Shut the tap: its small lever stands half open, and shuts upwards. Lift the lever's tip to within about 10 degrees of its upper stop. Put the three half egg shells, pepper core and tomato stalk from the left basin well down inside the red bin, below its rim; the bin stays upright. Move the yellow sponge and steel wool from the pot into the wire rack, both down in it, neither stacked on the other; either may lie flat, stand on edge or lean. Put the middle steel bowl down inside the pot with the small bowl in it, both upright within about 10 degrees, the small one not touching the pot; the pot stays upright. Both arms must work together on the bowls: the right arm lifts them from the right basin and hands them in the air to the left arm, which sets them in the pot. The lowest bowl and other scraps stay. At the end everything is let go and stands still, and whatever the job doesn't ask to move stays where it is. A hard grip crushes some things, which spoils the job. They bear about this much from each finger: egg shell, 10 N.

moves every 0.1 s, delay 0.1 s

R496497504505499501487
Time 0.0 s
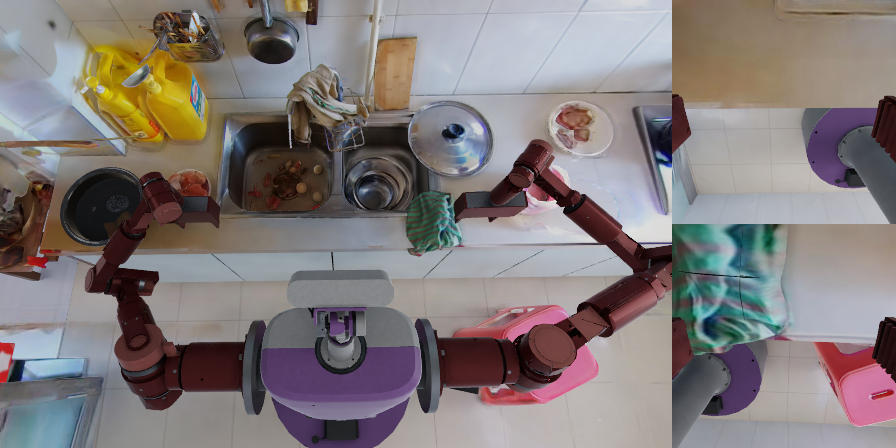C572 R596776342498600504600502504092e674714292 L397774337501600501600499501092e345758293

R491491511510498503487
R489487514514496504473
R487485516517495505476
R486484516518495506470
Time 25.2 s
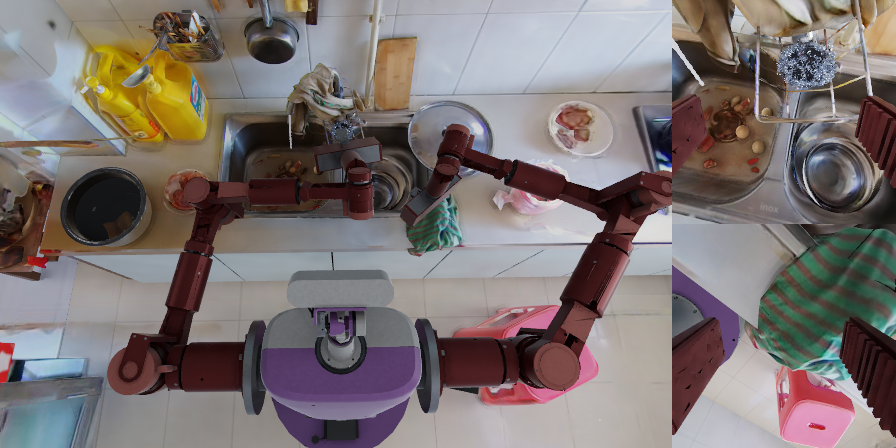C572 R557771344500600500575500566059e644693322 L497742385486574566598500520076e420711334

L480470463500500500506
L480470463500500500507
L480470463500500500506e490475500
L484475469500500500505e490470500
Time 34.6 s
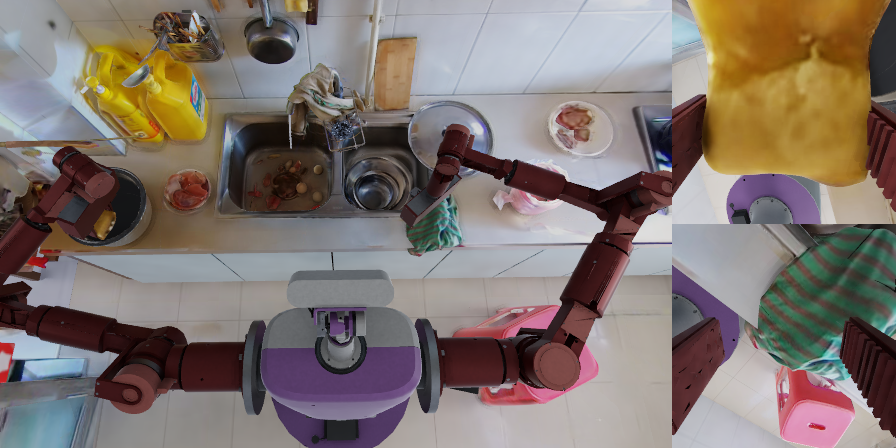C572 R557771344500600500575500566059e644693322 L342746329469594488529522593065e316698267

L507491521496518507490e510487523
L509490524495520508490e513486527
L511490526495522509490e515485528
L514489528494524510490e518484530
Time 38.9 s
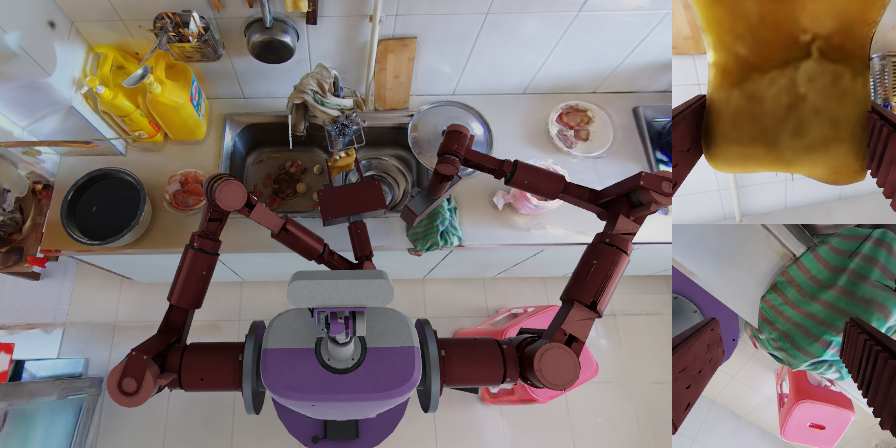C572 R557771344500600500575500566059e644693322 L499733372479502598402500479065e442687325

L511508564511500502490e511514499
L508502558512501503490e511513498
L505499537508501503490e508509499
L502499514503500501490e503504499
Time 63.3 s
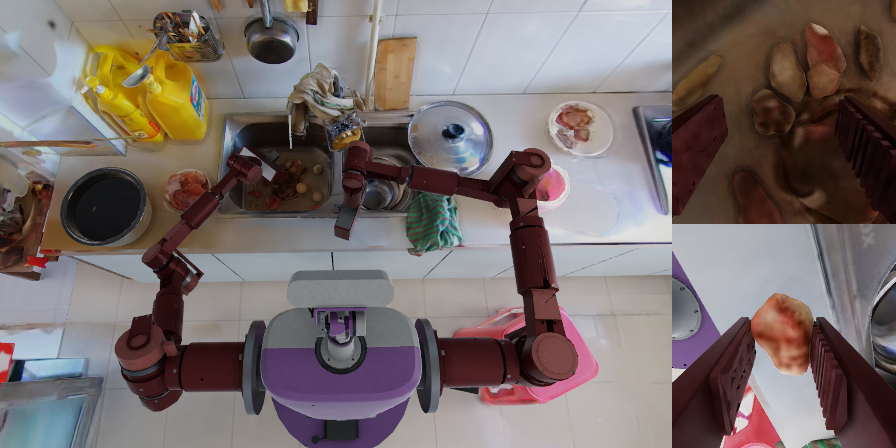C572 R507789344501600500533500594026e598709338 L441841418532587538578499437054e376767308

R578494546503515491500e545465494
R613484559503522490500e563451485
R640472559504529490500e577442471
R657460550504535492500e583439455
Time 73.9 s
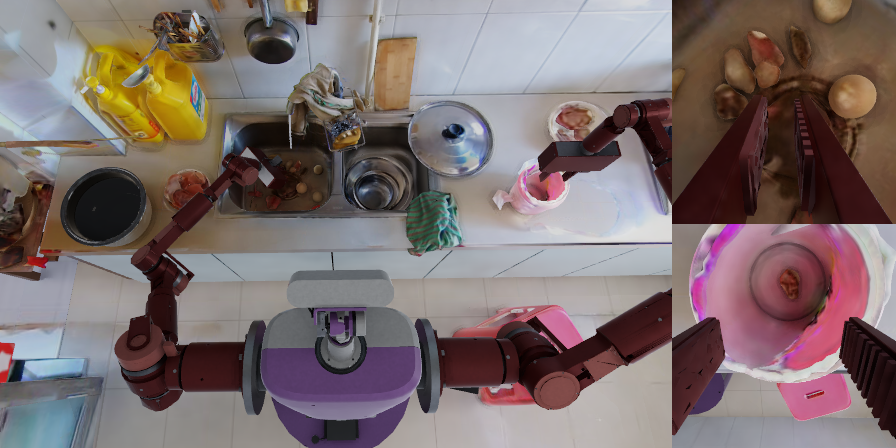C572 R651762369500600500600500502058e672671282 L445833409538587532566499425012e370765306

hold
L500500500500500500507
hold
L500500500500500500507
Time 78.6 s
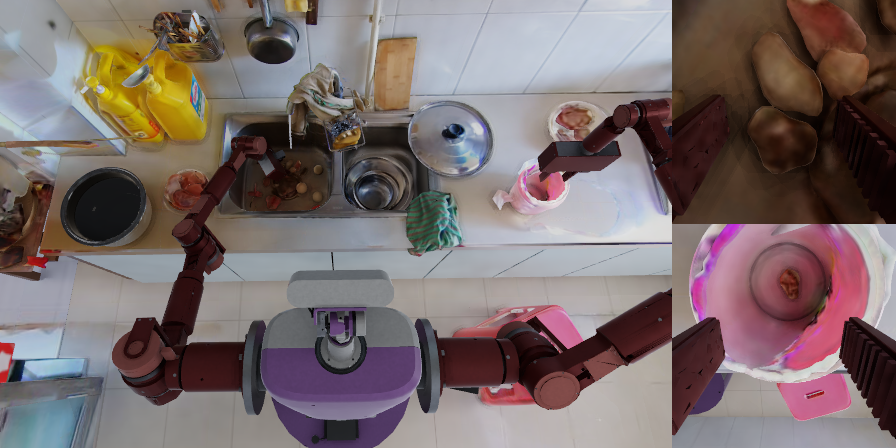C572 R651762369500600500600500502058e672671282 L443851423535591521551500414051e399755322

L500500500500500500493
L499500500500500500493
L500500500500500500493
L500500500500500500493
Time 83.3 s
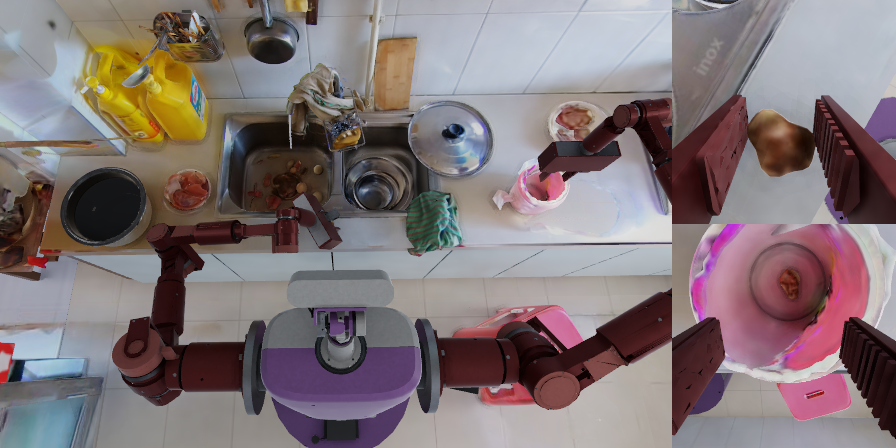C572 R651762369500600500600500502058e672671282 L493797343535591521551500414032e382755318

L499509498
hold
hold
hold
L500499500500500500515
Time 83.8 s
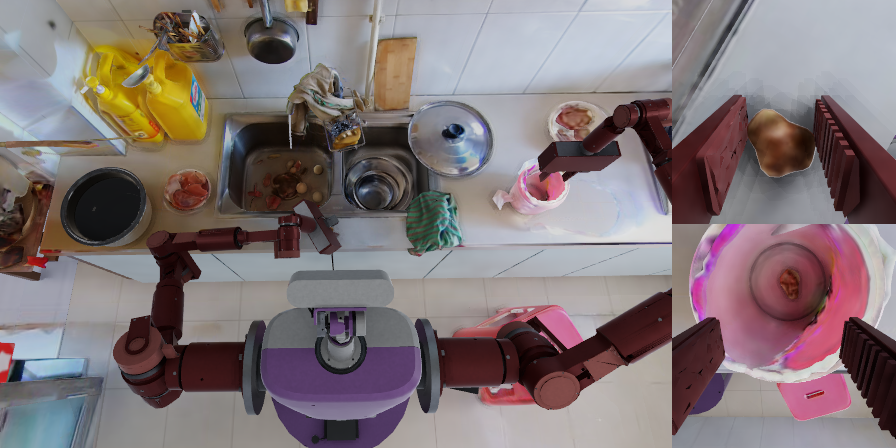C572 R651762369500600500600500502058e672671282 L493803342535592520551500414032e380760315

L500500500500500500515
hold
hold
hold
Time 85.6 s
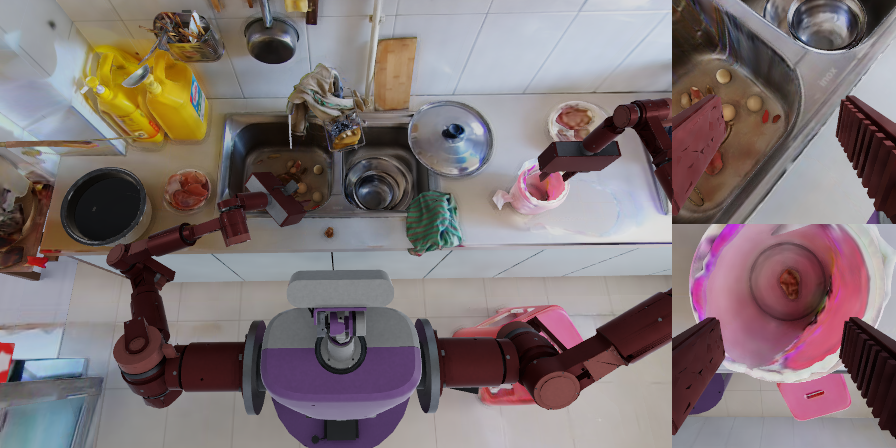C572 R651762369500600500600500502058e672671282 L470773360546579540566500425055e358757306

hold
hold
hold
L502502502e501501500
L505508509499501499500e504502501
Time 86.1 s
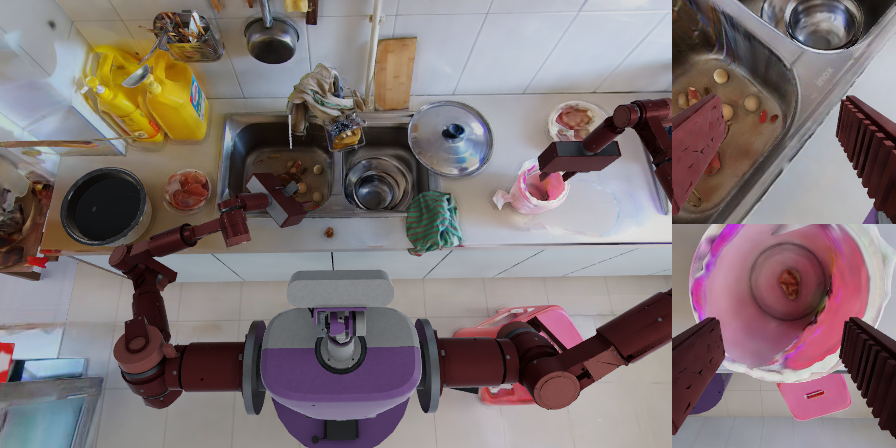C572 R651762369500600500600500502058e672671282 L470773360546579540566500424055e359758305

L509515517498501499500e507504502
L513522525497501499500e511505504
L515529531497502499500e514506504
L515535536497502498500e516507504
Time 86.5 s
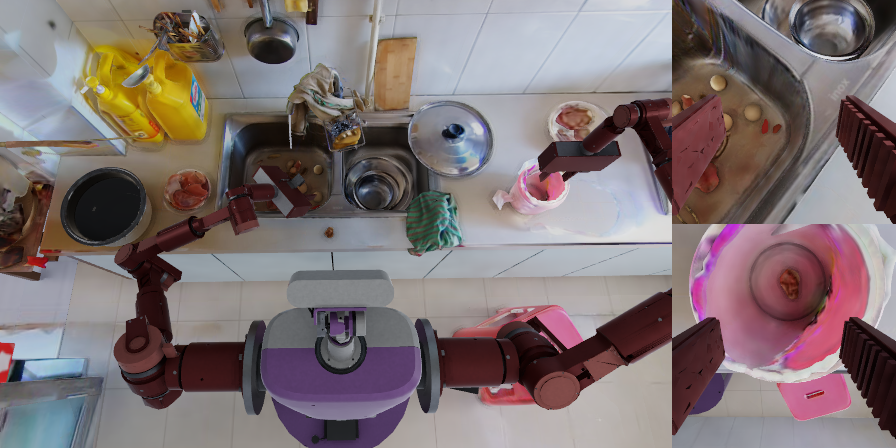C572 R651762369500600500600500502058e672671282 L473779367548579538564498424055e362759306

L515541540497501498500e518508504
L512547543498501498500e520508505
L509551543e520508504
L505553543e522507504
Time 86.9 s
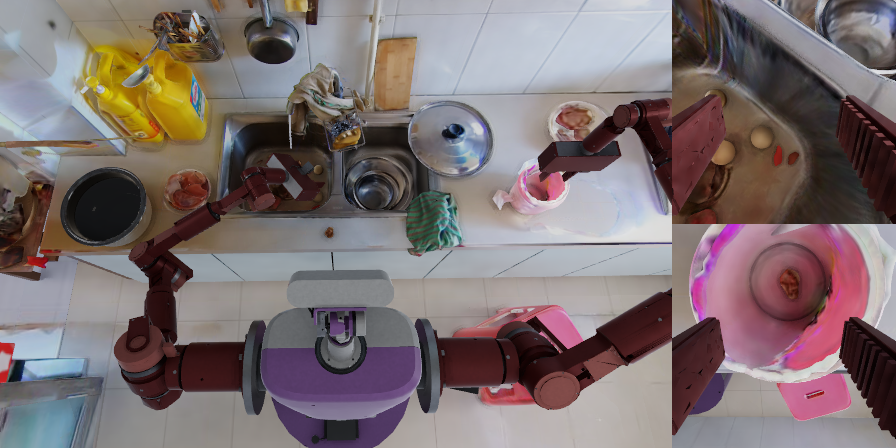C572 R651762369500600500600500502058e672671282 L479800388551579534562493422055e370763308

L501553541500499500500e522507504
L496552538501498500500e521507502
L492551534502498501500e520507501
L489547529502498502500e518506501
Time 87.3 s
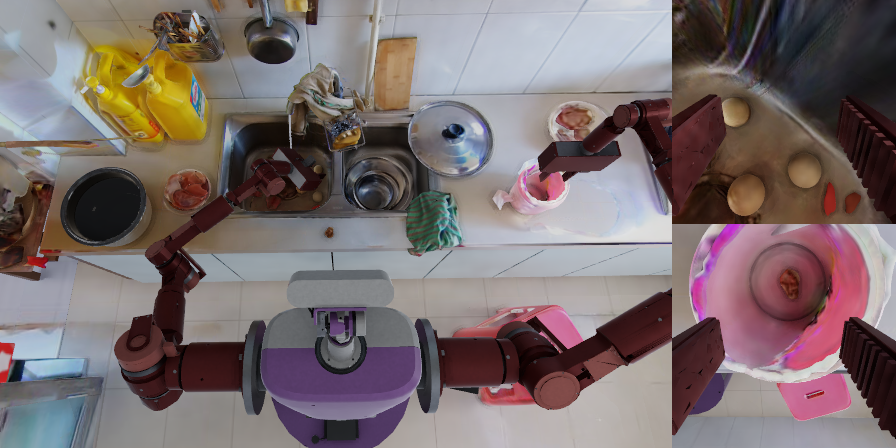C572 R651762369500600500600500502058e672671282 L478823406551579536563494423055e379766310

L488540524502498502500e516505501
L488532519502498502500e513504500
L491523513502499502500e509503500
L495513507e505502500
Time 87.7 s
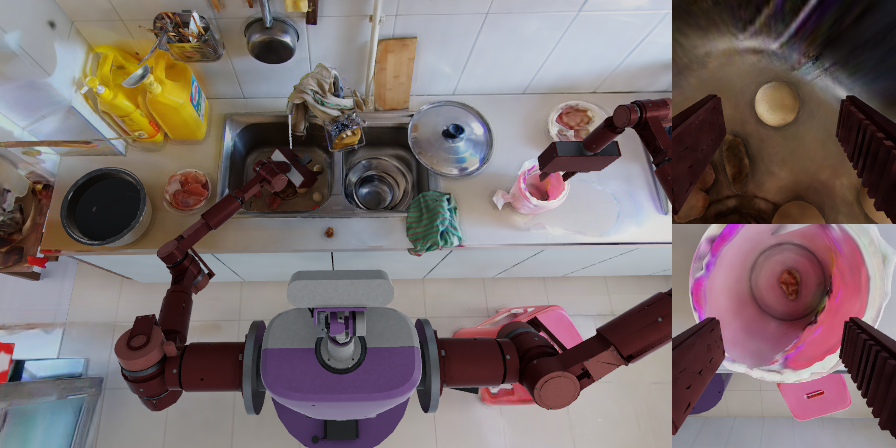C572 R651762369500600500600500502058e672671282 L473839415547579540565499424055e386767310

L498505502e502501500
hold
hold
hold
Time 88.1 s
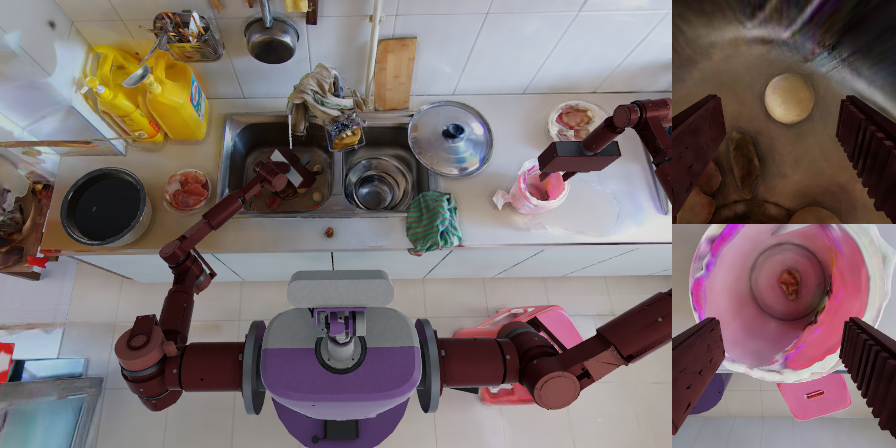C572 R651762369500600500600500502058e671671283 L472841417546579540565500424055e387768311

hold
R496499503e497498504
R486498510500500498500e492495512
R472497519501501496500e484492523
R456498526502501495500e476489532
R439500530502500495500e467489541
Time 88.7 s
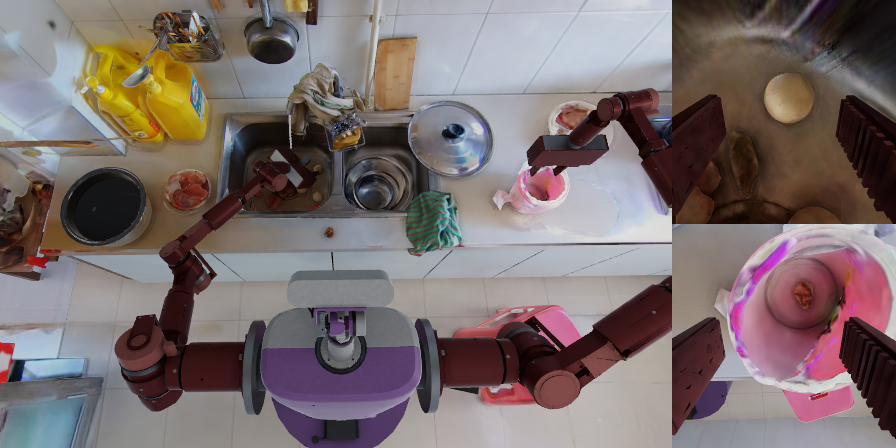C572 R645761373503600500600497500058e668669287 L472841417546579540565500424055e387768310

R423503530502500495500e458490547
R408509527502499496500e449492550
R395515520503499497500e441496551
R384521509503499498500e435501549
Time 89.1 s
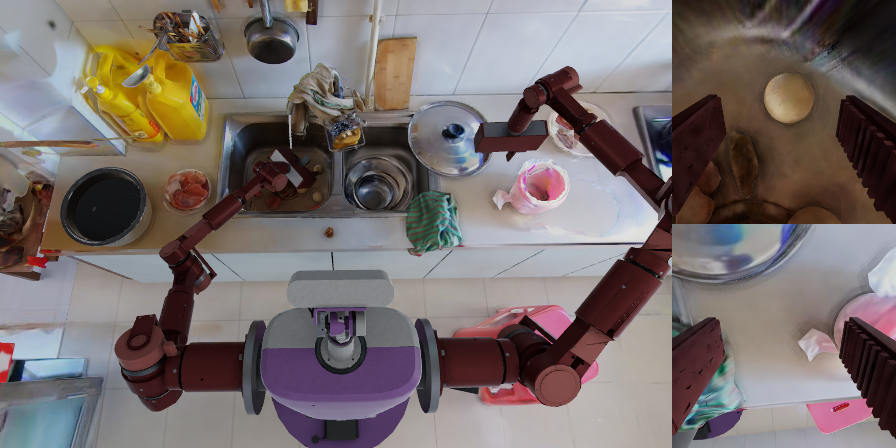C572 R607763386510599504599490498058e646665309 L472841417546579540565500424055e387768310

R376527496e428507546
R373532482500497501500e425512540
R374535467499497503500e425515532
R379535454498497504500e426518524
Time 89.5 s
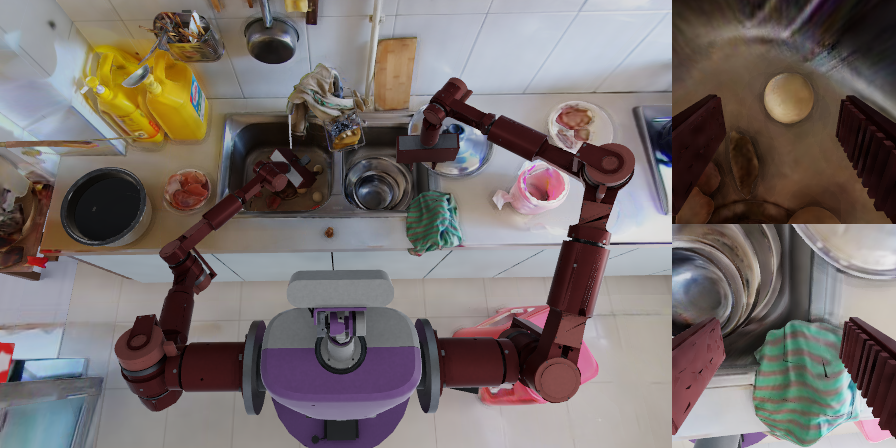C572 R554775381510599507599490499058e616669326 L472841416546579540565500424055e387768310

R389533445498498504500e430520517
R402529440497498504500e436520510
R418524439496498504500e444518505
R436519445496499503500e455516501
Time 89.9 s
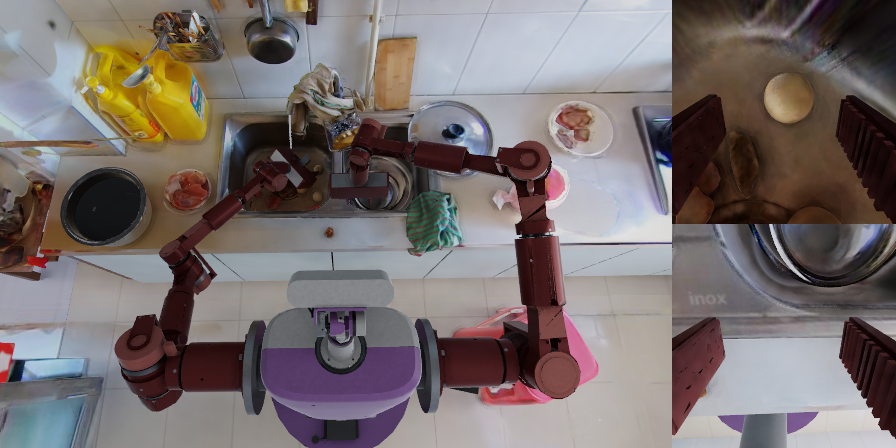C572 R509788358504600503600496501058e588676333 L472841416546579540565500424055e387768310

R454513457497499502500e467512499
R474507474e482507499
R491502491e494502500
hold
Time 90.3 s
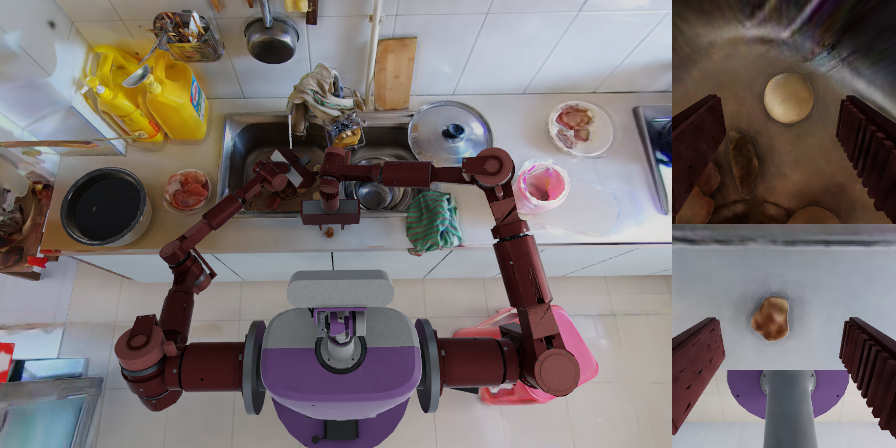C572 R492793342501600500600499502058e574681333 L472841416546579540565500424055e387768310

hold
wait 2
R498513499500502500500e497508502
R494538498500506500500e489522504
R493542496500506500500e487524503
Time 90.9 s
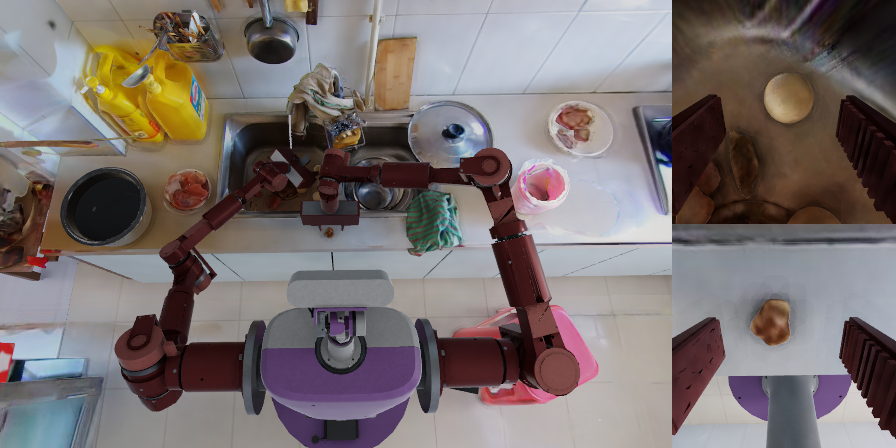C572 R491797342501600500600499499058e574683333 L472841416546579540565500424055e387768310

R497520497e494512501
R500504499
hold
hold
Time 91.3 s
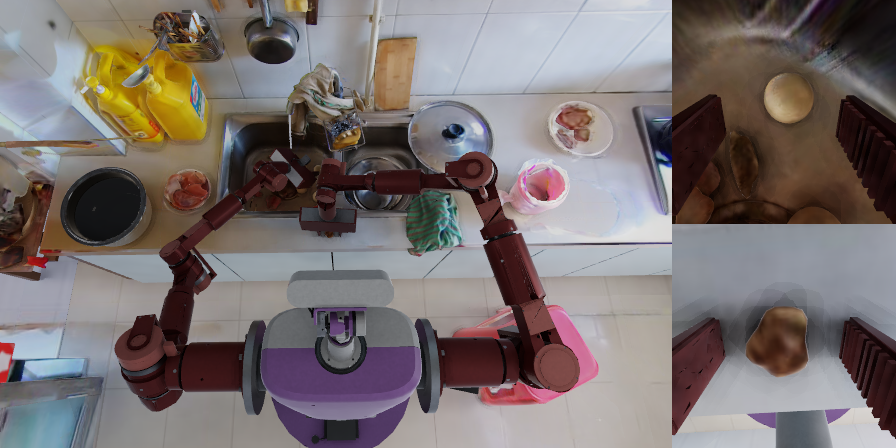C572 R490805341501600500600499495058e570689334 L472841416546579540565500424055e387768310

hold
R499500500500500500495
R500500500500500500495
R500500500500500500493
R500500500500500500493
R500500500500500500493
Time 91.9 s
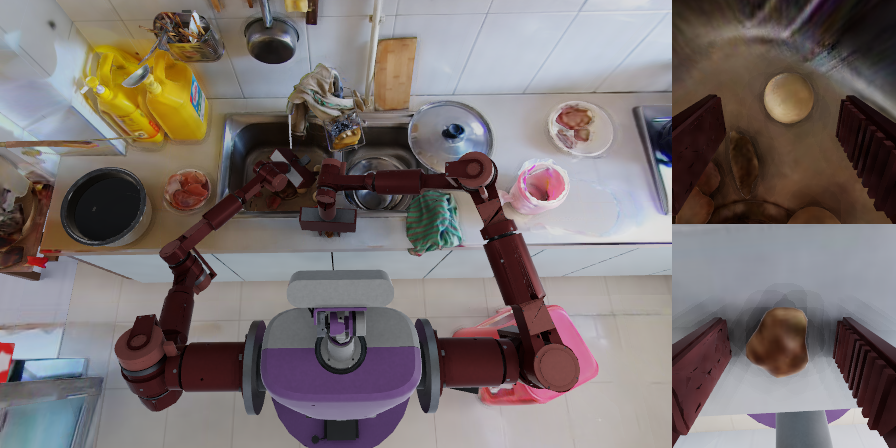C572 R490805341501600500600499495051e570689334 L472841416546579540565500424055e387768310

R500500500500500500493
R500500500500500500493
R500500500500500500493
R500500500500500500493
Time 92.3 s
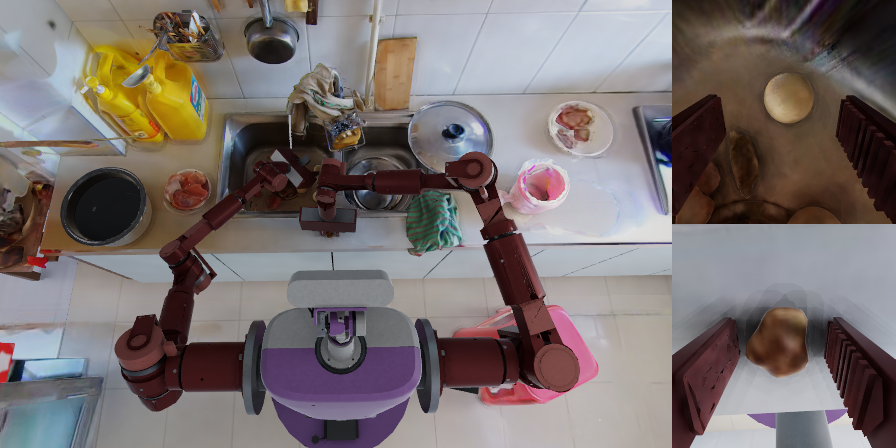C572 R490805341501600500600499495041e570689334 L472841416546579540565500424055e387768310

R500500500500500500493
R500500500500500500493
R500500500500500500493
R500500500500500500493
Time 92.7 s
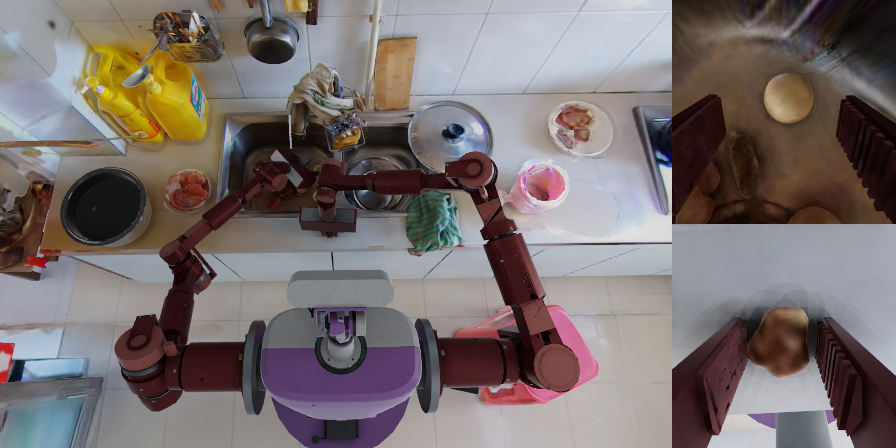C572 R490805341501600500600499495032e570689334 L472841416546579540565500424055e387768310

R500500500500500500493
R500500500500500500493
R500500500500500500493
R500500500500500500495
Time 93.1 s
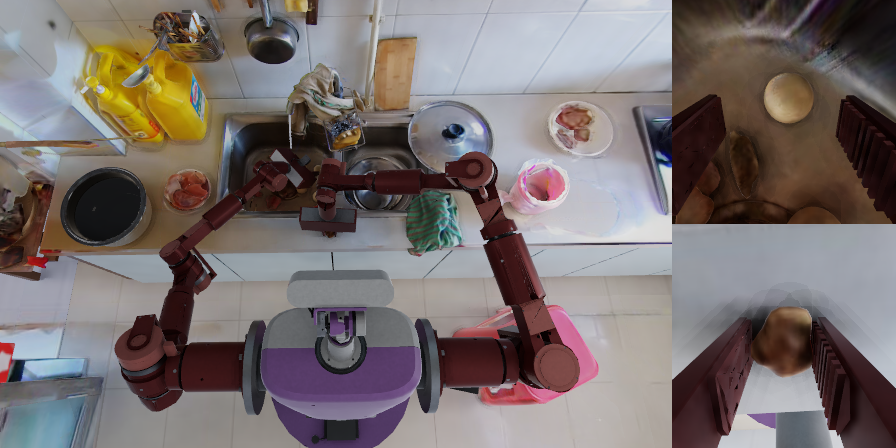C572 R490805341501600500600499495028e570689334 L472841416546579540565500424055e387768310

R500500500500500500495
R500500500500500500507
hold
hold
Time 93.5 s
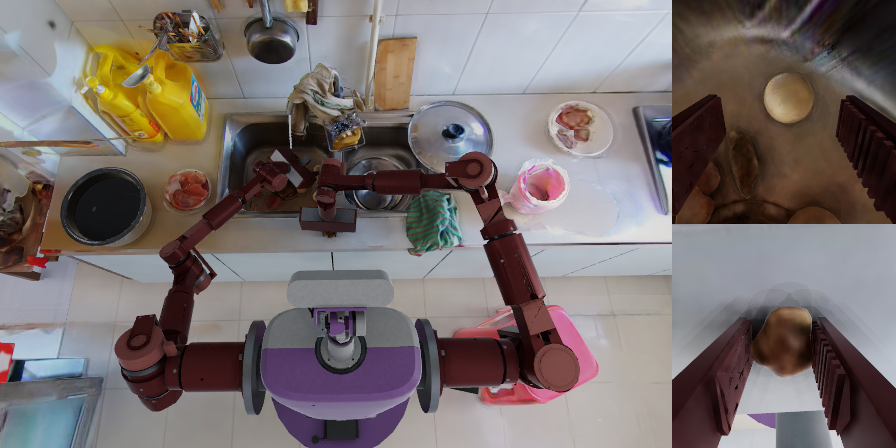C572 R490805341501600500600499495028e571688334 L472841416546579540565500424055e387768310

hold
R502488502
R503477504500499501500
R513471513500497501500
R523469522500495500500e530491503
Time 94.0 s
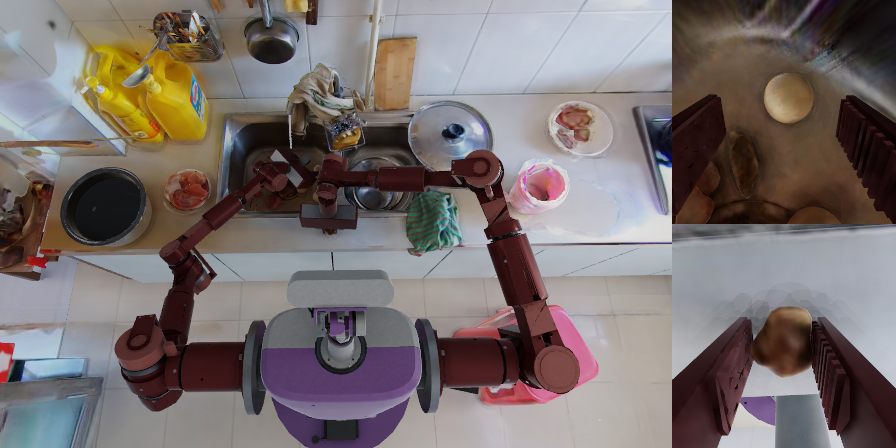C572 R492799342500600500600500497028e573686334 L472841416546579540565500424055e387768310

R522475521500496500500e527496503
R517482517500498501500
R509490509
R502497503
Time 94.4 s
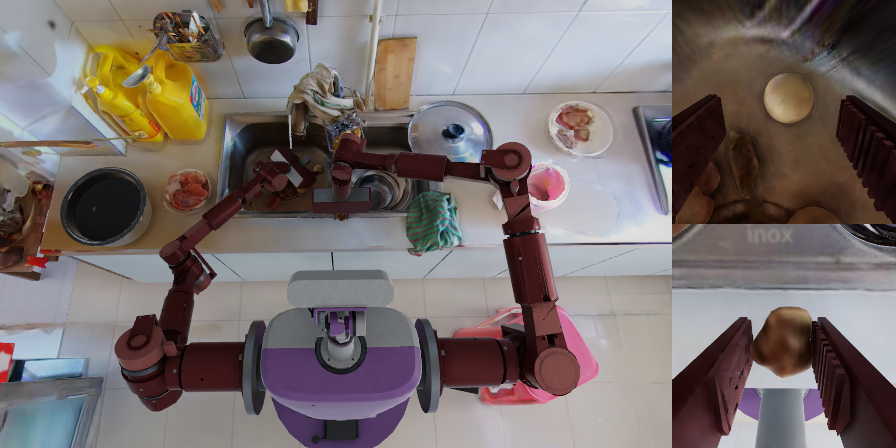C572 R500790350500600500600500502028e583682335 L472841416546579540565500424055e387768310

hold
hold
R505499504e502499500
R520494517501500499500e513496500
R541488533502500497500e528492499
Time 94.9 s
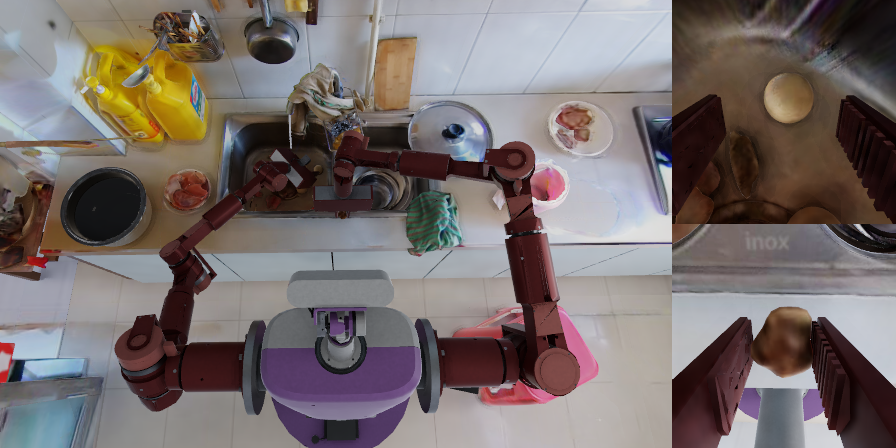C572 R502789352500600500600500503028e586681334 L472841416546579540565500424055e387768310

R562482546503500497500e542488496
R581476552503501497500e556485492
R598471552503502496500e564484486
R611468547503502496500e571485479
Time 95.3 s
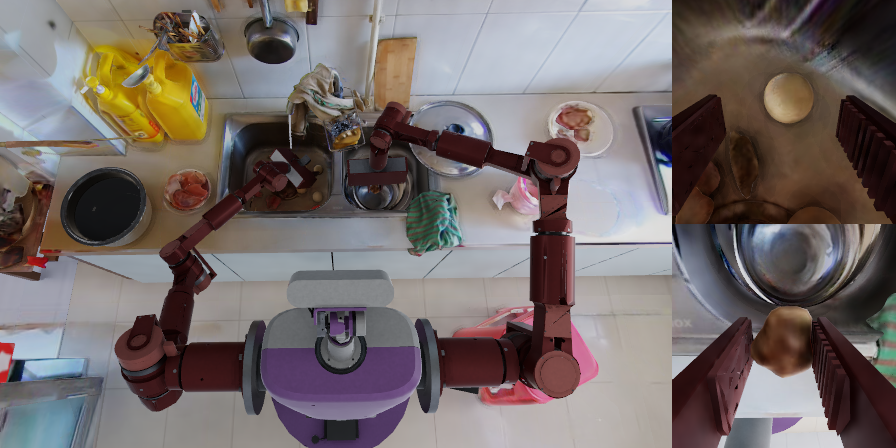C572 R530780372505600504600495503028e605676332 L472841416546579540565500424055e387768310

R621466538502502497500e575486471
R627466525e576489462
R628469510499502499500e574494455
R623474496498502500500e568499451
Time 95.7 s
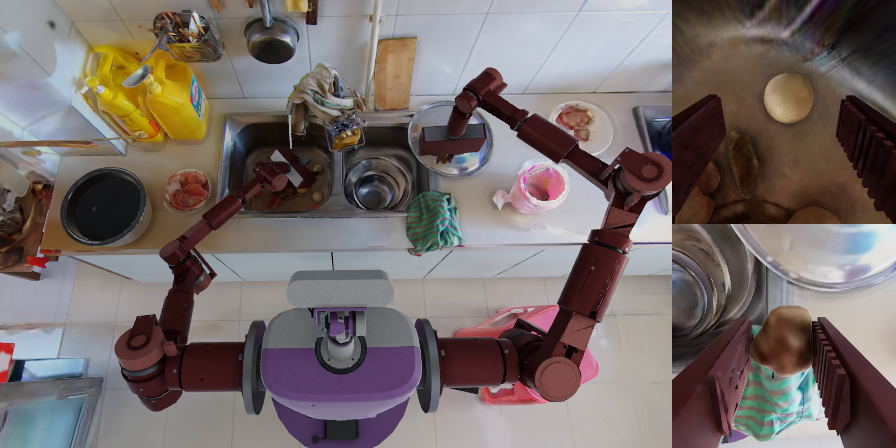C572 R576768387508599506600492502028e633671321 L472841416546579540565500424055e387768310

R614480484498502502500e562503447
R603486474498502503500e555507445
R589492469498501504500e546511447
R573497468498501505500e537513453
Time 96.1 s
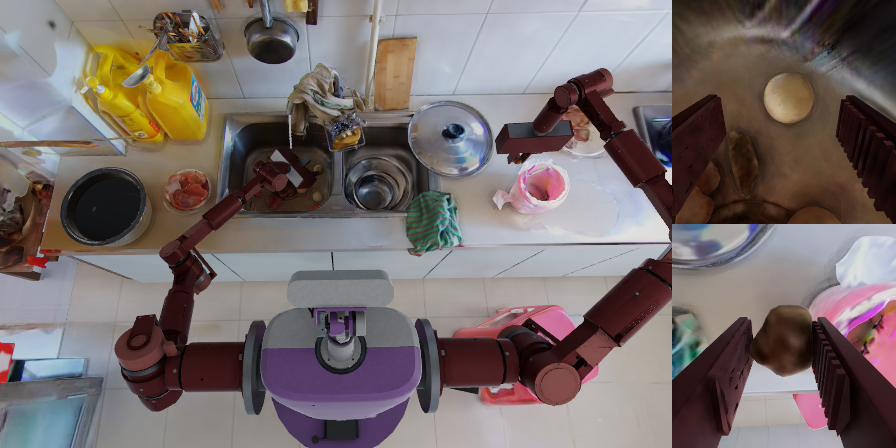C572 R630758380506600502600494502028e662673298 L472841416546579540565500424055e387768310

R556500470498501504500e528512460
R538501476499500503500e519510470
R521501486e511506482
R508500495e504503493
